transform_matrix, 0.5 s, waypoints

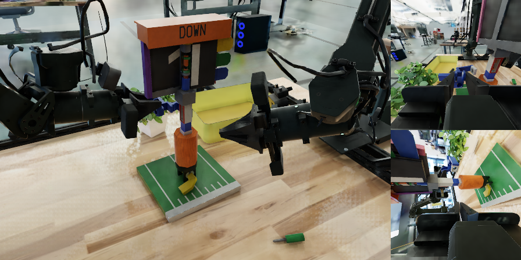R -38 -68 166, 61 73 -31, -18 -26 -95, 0. L 121 7 170, 1 -99 -17, -100 -1 0, 18. Camera -391 168 452, 75 -37 -55, -45 -89 0
right matrix: 0.775 -0.175 0.607 -0.038 -0.631 -0.262 0.730 -0.068 0.031 -0.949 -0.314 0.166; gripper: 0.000
left matrix: -0.002 -1.000 0.014 0.121 -0.171 -0.013 -0.985 0.007 0.985 -0.004 -0.171 0.170; gripper: 0.018

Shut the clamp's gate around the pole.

right matrix: 0.775 -0.176 0.607 -0.038 -0.631 -0.262 0.730 -0.068 0.030 -0.949 -0.314 0.166
left matrix: 0.031 -0.998 0.052 0.094 -0.181 -0.057 -0.982 -0.002 0.983 0.021 -0.182 0.169; gripper: 0.000
